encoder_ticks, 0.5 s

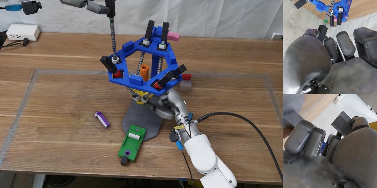R joints -64 -20 -22 -100 -9 12 -6, 526 22 167, 27 95 -16, -96 27 0, 31, tips -31 -146 235, -29 -189 237, -7 -141 131, 15 -145 126, 32 -144 124. L joints 12 54 12 -114 -18 21 -54, 532 110 500, -11 -69 -72, 98 -19 4, 14, tips -46 149 235, -45 171 235, -18 134 146, 1 139 144, 16 150 121. Camera 2 10 853, 61 3 -79, 5 -100 1
1316,1824,1800,905,1950,2185,1976,31,-31,-146,235,-29,-189,237,-7,-141,131,15,-145,126,32,-144,124,2189,2659,2182,755,1844,2283,1439,14,-46,149,235,-45,171,235,-18,134,146,1,139,144,16,150,121

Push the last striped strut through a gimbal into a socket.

1316,1824,1800,905,1950,2185,1976,0,-31,-146,235,-29,-189,237,-7,-141,131,15,-145,126,32,-144,124,2214,2660,2178,753,1848,2267,1448,0,-46,149,235,-45,171,235,-18,134,146,1,139,144,16,150,121
